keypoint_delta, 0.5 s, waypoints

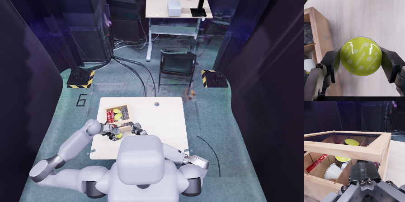R -176 1290 645, -60 24 76, 78 0 62, 2. L -238 1290 523, 46 87 16, 2 17 -98, 51. Camera 1415, 1 84 55, 100 -1 0

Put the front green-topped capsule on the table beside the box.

R505539480496502497504502503 L515496499489503516499505480
